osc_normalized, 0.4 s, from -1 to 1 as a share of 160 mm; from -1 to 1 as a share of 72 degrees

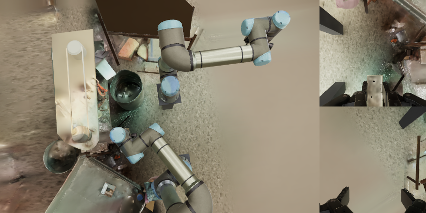R -499 -388 831, 0 0 -100, 82 -58 0, 87. L 303 17 678, 0 -1 -100, 100 -1 0, 27. Camera 112 84 2060, -2 -16 -99, -99 13 0

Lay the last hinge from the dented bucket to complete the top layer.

[0.000, 0.000, 0.000, 0.000, 0.000, 0.000, -1.00, 0.272, 0.613, -0.196, -0.001, -0.001, -0.130, 0.99]
